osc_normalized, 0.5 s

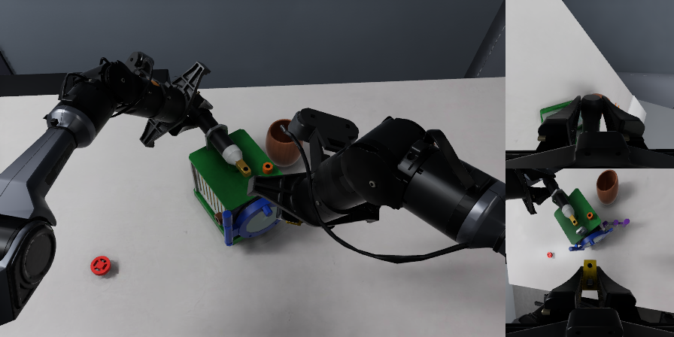R 284 -55 213, 32 31 -90, -9 -93 -35, 20. L 534 79 147, 47 -47 -75, 39 -65 65, 35. Camera -8 16 719, 59 -4 -81, -6 -100 0

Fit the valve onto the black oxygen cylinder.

[0.000, 0.000, 0.000, 0.000, 0.000, 0.000, 1.00, -0.043, -0.020, 0.002, 0.000, 0.000, 0.000, 1.00]
